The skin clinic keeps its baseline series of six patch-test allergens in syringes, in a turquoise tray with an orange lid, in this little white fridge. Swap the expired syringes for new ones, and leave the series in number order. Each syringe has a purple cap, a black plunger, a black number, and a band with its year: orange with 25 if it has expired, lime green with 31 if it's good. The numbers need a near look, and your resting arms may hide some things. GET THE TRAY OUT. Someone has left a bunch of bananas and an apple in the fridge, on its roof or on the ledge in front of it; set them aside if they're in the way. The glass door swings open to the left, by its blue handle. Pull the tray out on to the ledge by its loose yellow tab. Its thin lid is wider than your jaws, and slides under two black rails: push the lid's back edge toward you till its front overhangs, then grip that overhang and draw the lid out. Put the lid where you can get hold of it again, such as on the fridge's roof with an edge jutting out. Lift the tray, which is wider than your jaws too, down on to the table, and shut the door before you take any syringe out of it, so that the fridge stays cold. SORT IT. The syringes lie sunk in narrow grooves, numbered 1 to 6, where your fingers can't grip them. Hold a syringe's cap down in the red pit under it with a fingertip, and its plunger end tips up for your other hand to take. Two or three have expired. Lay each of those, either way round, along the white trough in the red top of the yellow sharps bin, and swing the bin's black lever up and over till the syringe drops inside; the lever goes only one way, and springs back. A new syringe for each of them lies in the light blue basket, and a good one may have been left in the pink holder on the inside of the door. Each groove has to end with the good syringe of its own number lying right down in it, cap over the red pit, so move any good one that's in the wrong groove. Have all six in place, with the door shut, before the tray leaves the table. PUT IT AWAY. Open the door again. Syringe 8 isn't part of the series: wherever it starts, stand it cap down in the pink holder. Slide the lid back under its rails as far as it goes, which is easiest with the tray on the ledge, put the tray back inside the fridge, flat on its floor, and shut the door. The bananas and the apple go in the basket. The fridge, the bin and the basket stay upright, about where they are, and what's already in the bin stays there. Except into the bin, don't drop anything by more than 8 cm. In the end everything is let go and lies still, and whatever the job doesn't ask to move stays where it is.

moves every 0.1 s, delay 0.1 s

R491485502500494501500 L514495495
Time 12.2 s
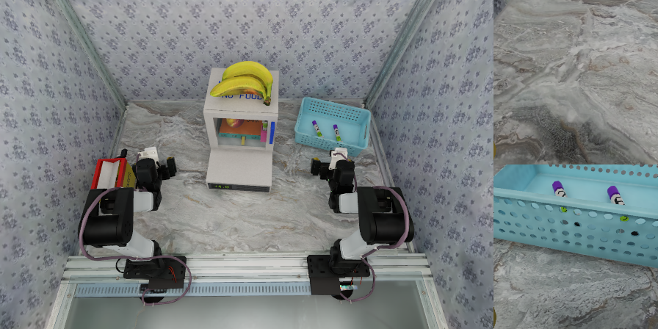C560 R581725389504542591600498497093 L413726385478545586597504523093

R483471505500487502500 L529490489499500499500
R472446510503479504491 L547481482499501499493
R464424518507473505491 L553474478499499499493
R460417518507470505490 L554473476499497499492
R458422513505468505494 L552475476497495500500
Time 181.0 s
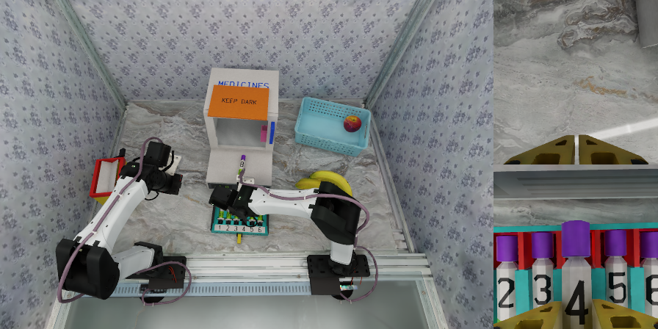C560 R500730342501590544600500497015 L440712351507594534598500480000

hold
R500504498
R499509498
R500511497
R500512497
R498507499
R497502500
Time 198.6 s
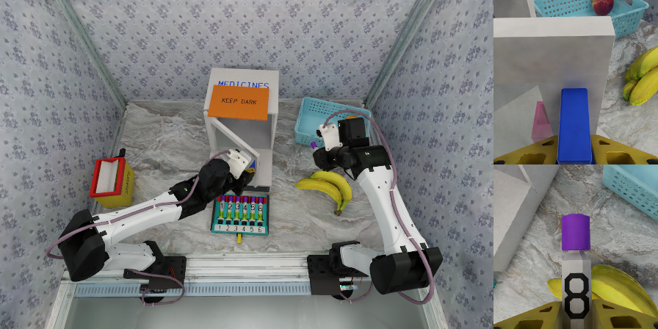C560 R561686368477581554592500539016 L503688354567541562568500426012

L460504469500527501490
L461503474500524501490
L468503481500518500490
L473502486500514500490
L483502491500508500490
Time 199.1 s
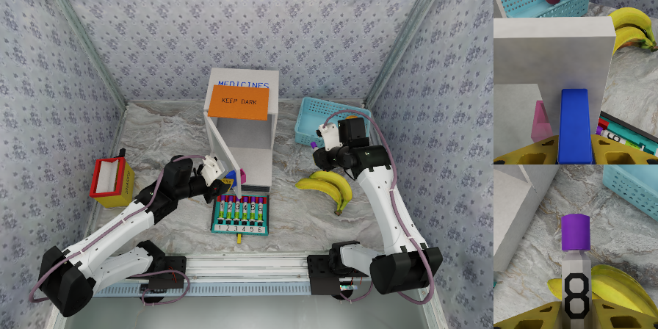C560 R561686368477581554592500539016 L488689345582542540544500410012

L490502494501505499490
L495502497
L496502497
L497502498
L496502498
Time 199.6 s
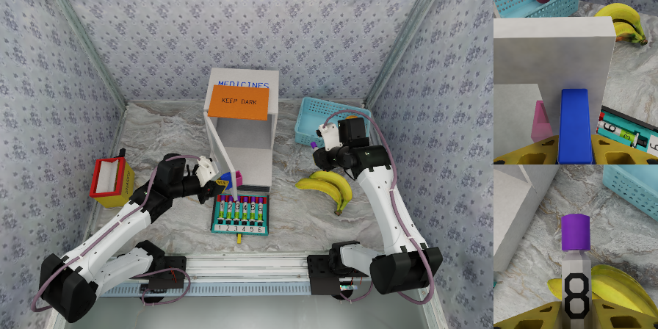C560 R561686368477581554592500539016 L487689345582542538542500409012

L496502498
L496502498
R487500497492507510490 L497502498
R474499494484514521490 L497502498
R462496492476520531490 L496502498
R451492488471522538490 L497502498
R449491485469522538490 L497502498
R449491483466522536490 L497502498
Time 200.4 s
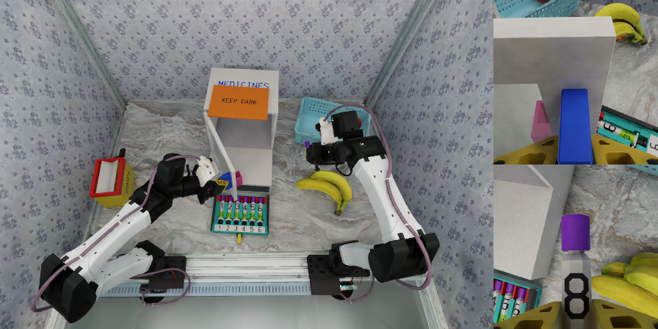C560 R549686367462583540592537511015 L487689345582542538542500409012

R449491482464521533490 L497502498
R449490483462520532490 L497502498
R451489482460520529490 L497502498
R452489482458520527490 L497502498
R452488481456519524490 L497502498
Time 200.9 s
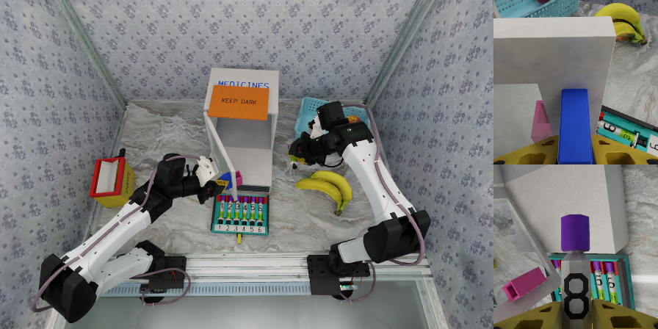C560 R534684365445581521576559473016 L487689345582542538542500409012

R452488481454519522490 L497502498
R454488480453518520490 L497502498
R455488480451518518490 L497502498
R456488480450517515490 L497502498
R455487480449516513490 L497502498
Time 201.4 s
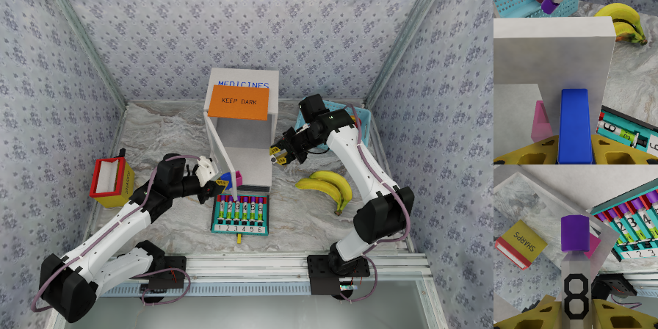C560 R518682362431572498553548430016 L487689345582542538542500409012

R456487481449515511490 L497502498
R458487480449514509490 L497502498
R458489482456511507490 L497502498
R458491482462509507490 L497502498
R460494480473504506490 L497502498
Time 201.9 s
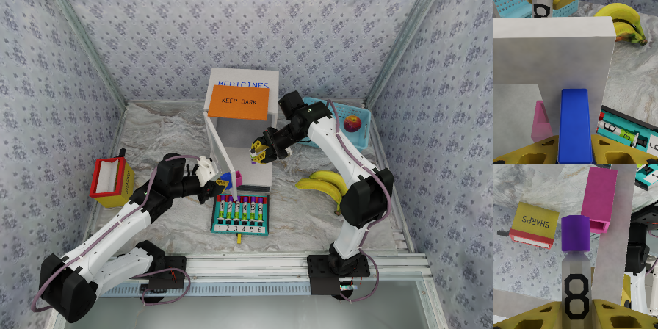C560 R503680359424561478537513408016 L487689345582542538542500409012

R461496480483501505490 L497502498
R471503484488499504490 L497502498
R481511487489499503490 L497502498
R491511490490500502490 L497502498
R495507492491499501490 L497502498
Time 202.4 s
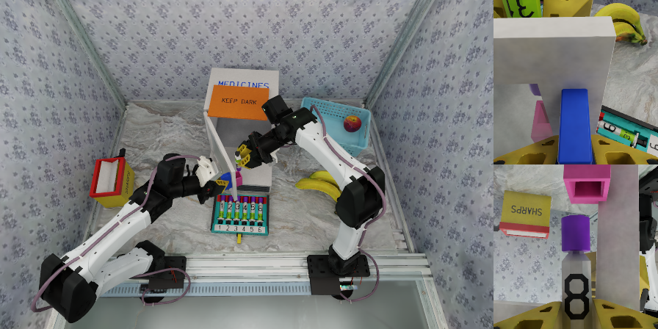C560 R494681356422557475534506406016 L487689345582542538542500409012

R495501491493498502490 L497502498
R495500490493498502490 L497502498
R496500490493498502490 L497502498
R496500490493498502490 L497502498
R496501490493498501490 L497502498
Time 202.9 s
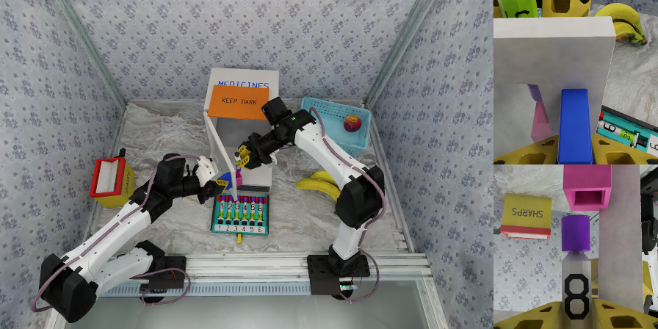C560 R494681356421556474534505406016 L487689345582542538542500409012

R497502492494498501490 L497502498
R499503495495499500490 L497502498
R501504497496500499490 L497502498
R502505498497500498490 L497502498
R502503499 L497502498
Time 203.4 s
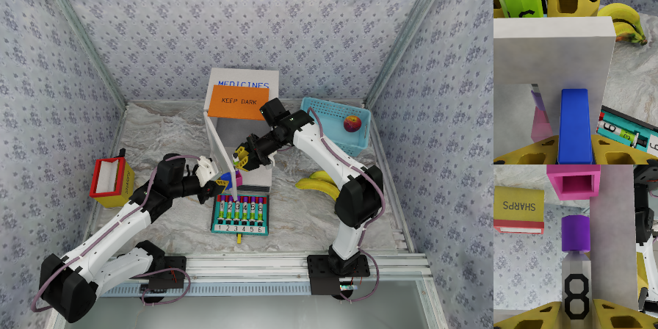C560 R493681354421554471536501407016 L487689345582542538542500409012

R501502500 L497502498
L497502498
L497502498
L497502498
L497502498
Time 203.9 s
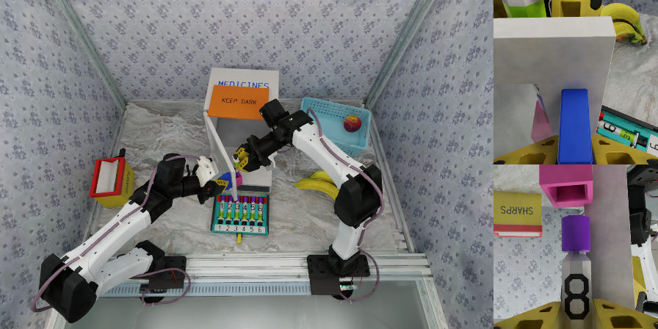C560 R493682354422554470536499407016 L487689345582542538542500409012

R500498501 L497502498
R500498501 L497502498
R500498501 L497502498
R500498501 L497502498
R500498501 L497502498
R500498501 L497502498
R500498501 L497502498
R500498501 L497502498
R500500502 L497502498
R500502503 L497502498
R500504504500501500490 L497502498
R500506505 L497502498
R500508506499501499490 L497502498
R501510506 L497502498
R501509506 L497502498
R501506505 L497502498
R500505504500501499490 L497502498
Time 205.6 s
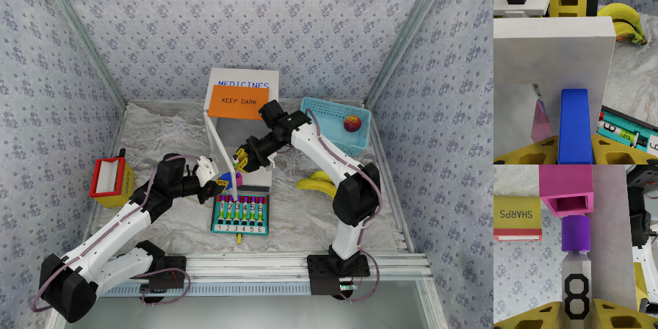C560 R493683354422554469536497407016 L487689345582542538542500409012

R500506504 L497502498
R500507504499501499490 L497502498
R500508504 L497502498
R500509503 L497502498
R500509503498500498490 L497502498
R500509503 L497502498
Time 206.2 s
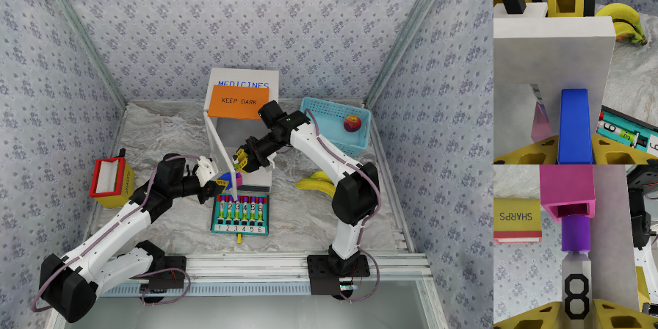C560 R492684354422555468536496407016 L487689345582542538542500409012

R500510503 L497502498
R500506503 L497502498
R501503502 L497502498
R501502502 L497502498
R501502502 L497502498
R501502502 L497502498
R501502502 L497502498
R500502502 L497502498
R500502501 L497502498
R500502501 L497502498
R500503501 L497502498
R501503501 L497502498
R501503501 L497502498
R501502500 L497502498
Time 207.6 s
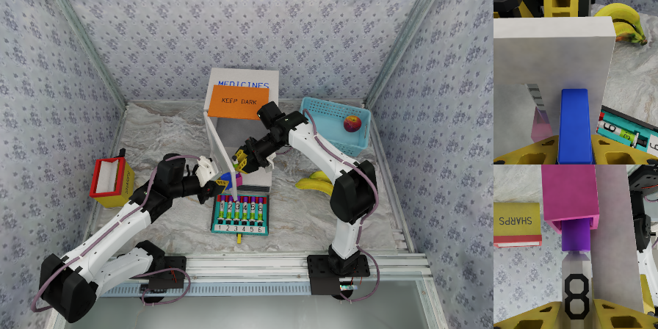C560 R492686355423555467536495407016 L487689345582542538542500409012

R501502500 L497502498
L497502498
L497502498
L497502498
R500505500501502499490 L497502498
R499509500503503498490 L497502498
R498511501505503498490 L497502498
R497506502507504499490 L497502498
R498504501507504499490 L497502498
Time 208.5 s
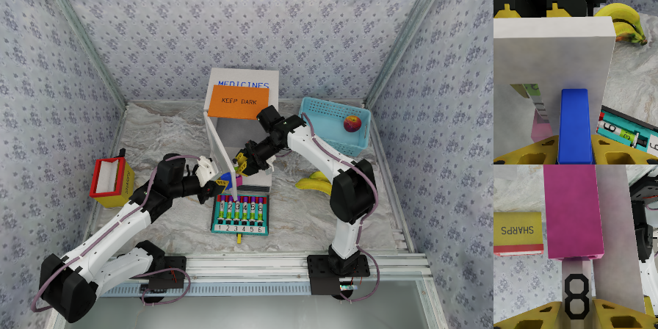C560 R492693355424557469535494406016 L487689345582542538542500409012

R499503501506504499490 L497502498
R499501501506503500490 L497502498
R500501501505502500490 L497502498
R500498501504502500490 L497502498
R500496501504502500490 L497502498
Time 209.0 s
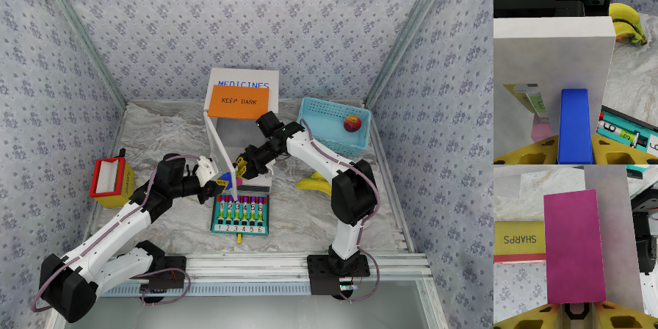C560 R492697355424558470534496406016 L487689345582542538542500409012

R500496501504502500490 L497502498
R500496501503502500490 L497502498
R500496501503502499490 L497502498
R500495501503502499490 L497502498
R500496501503502499490 L497502498
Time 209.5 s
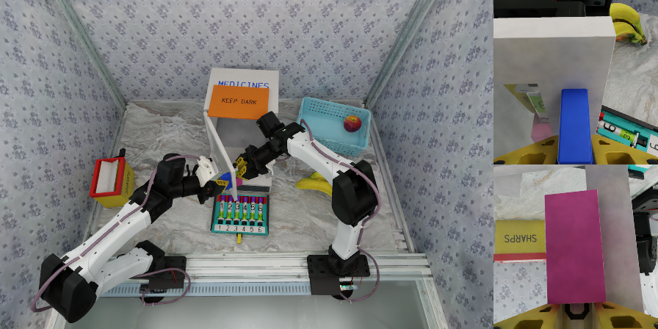C560 R492697355424558471533497406016 L487689345582542538542500409012

R500496501502502499490 L497502498
R500496501 L497502498
R500496501 L497502498
R500496501 L497502498
R500495501 L497502498
R500495501 L497502498
R500496501 L497502498
R500496501 L497502498
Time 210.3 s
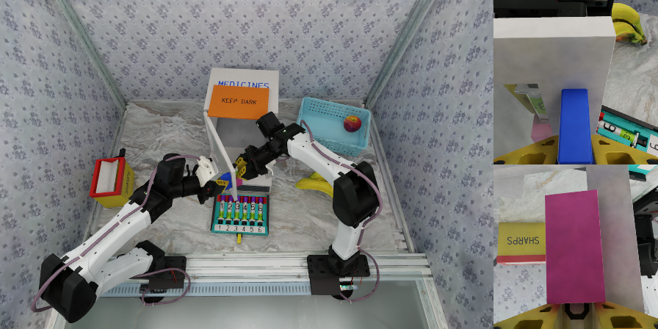C560 R492697355424560473532497405016 L487689345582542538542500409012

R500496501 L497502498
R500496501 L497502498
R500496500 L497502498
R499496500 L497502498
R499496500 L497502498500500499529
R499497500 L496502498500500499529
R500497500 L497502498500501499522
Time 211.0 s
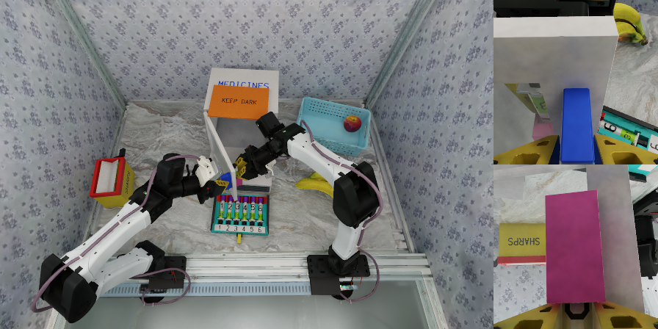C560 R492697355425560473532497405016 L486689346581542540544500410039

R499497500 L500501495
R499497500 L502499493501503499500
R499497500 L503497494502503499500
R500497500501500501519 L490492488500502500500
R500497500501500501519 L477487483498502501500
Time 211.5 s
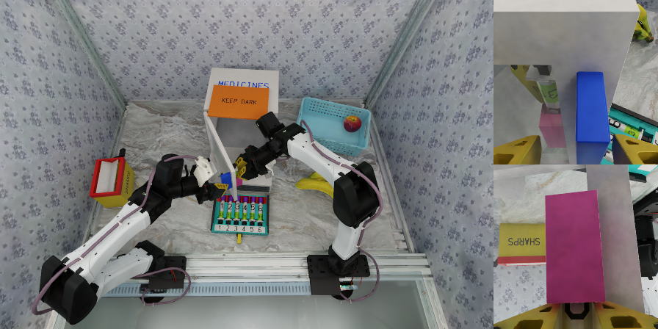C560 R492697355425560473531498405017 L485690345581543540544500410039

R499497500501499501516 L474473490494491507493
R499503500 L478460498490482513493
R499509500497499499500 L492447510486472518485
R500511499496499499500 L497450518480463522489
R510503499496498499500 L509472530475458524484
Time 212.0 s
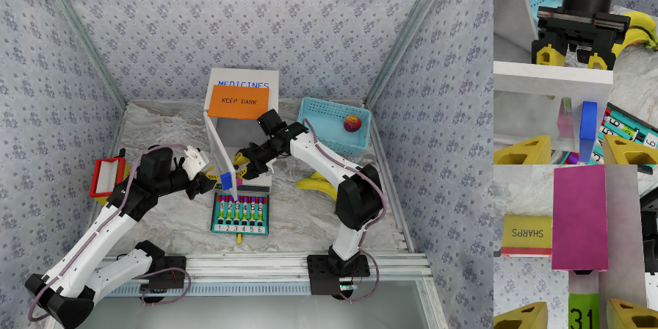C560 R492693355423559476531502405033 L483666344571551549558499418023

R521495500496498498500 L516494540472455526490
R532486503496499499500 L521511544472456525490
R539480503497500500500 L524514543475459523494
R546483495497503500500 L519514534483467518490
R550484486498505500500 L516517526488475514495
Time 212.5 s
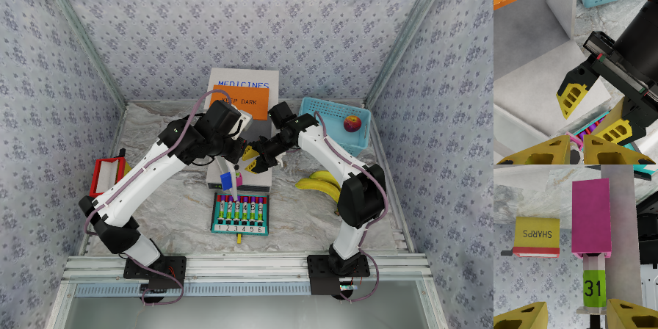C560 R503689361424561480527502404033 L502663364534580549587493451000

R545484485511500496500 L504534513492483511500
R537486487523494491500 L499542507497489507500
R523491496534486485505 L489544498498493506500
R515496505540483480505 L489529498502495502500
R506492512545480478505 L485502496507495497500
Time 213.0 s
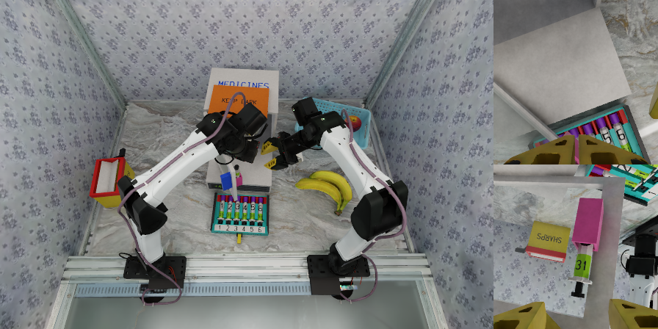C560 R515683361429570496532526409037 L500684365517590539592500462000

R500486514550478477500 L480488494509495496500
R497481516553478477505 L465487486507494498500
R496478521555478477500 L455490481506492500500
R495474527557480476505 L445495480505492501500
R494471531558481475500 L439496484504491502500
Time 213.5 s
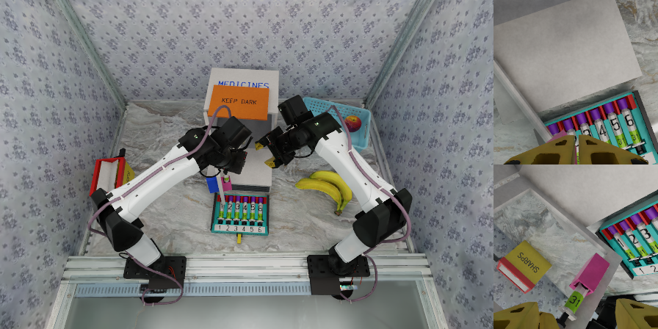C560 R512679364446581521564556448044 L490682356520588544593497464000

R494468533558484473505 L436497493504491503500
R494465534559486473500 L436499497503493503500
R494465534558489471506 L437502501502496505500
R494467533557492470500 L439504503501499505500
R494469533555495470505 L442504508501500505500
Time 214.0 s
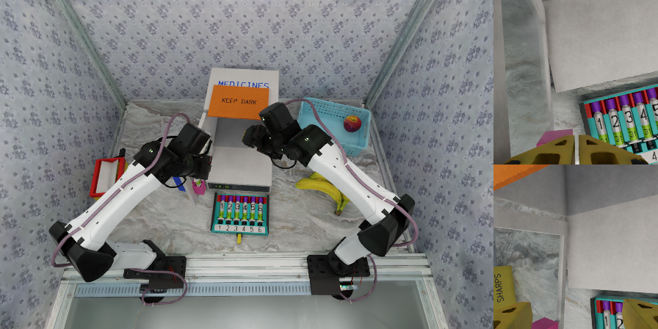C560 R505671372460567563588547507053 L461681355514586549597497477000

R494467532555497470500 L443504512500501504500
R496465530551499474500 L444503519501499504500
R498462527547500478500 L447502525501498503500
R500462522540501484500 L451502532502497503500
R501464517534502488500 L455501539502497502500
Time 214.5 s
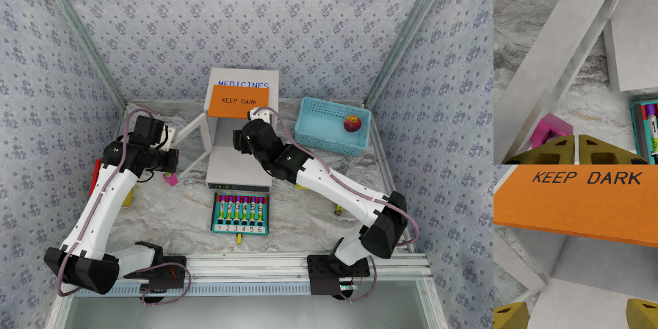C560 R501668380469542585595512529055 L439683360509587549599498487000

R503468510524502493500 L463500545502498502500
R503473505517502497500 L469494548504498502500
R504479502511503499500 L479490542505500502500
R505485500508503500500 L484489536506500502500
R505488499507503501500 L490490526505501502500
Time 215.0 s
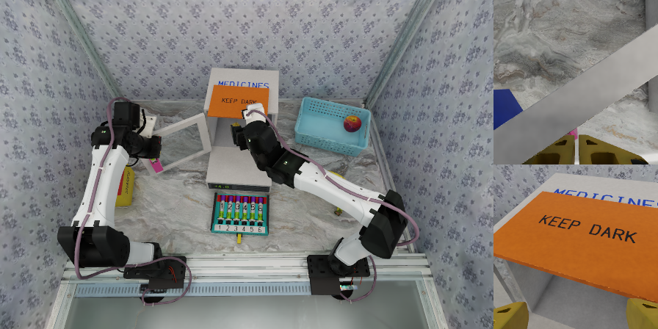C560 R501663383471530591595501531055 L426685372504589546600498494000

R504489498506502501500 L494490519505501502500
R503490498505502501500 L497490515505502501500
R503492499503501501500 L498491514505502501500
R502495499 L498491514505501501500
L497491514505501501500
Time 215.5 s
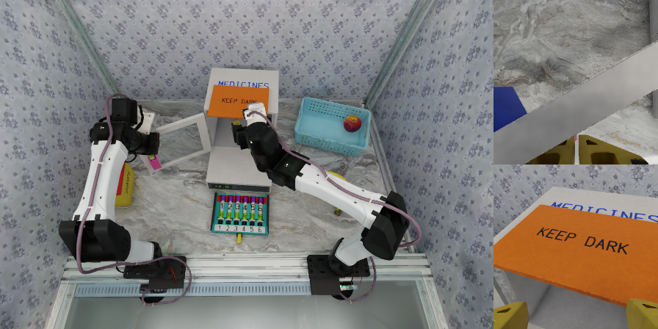C560 R502659383472524593596500529055 L425684374504588547600499494000

R500503500 L498493512504501501500
R499504500 L498495509503501501500
R499503500 L500498505
R499503500 L500499502
R499503500
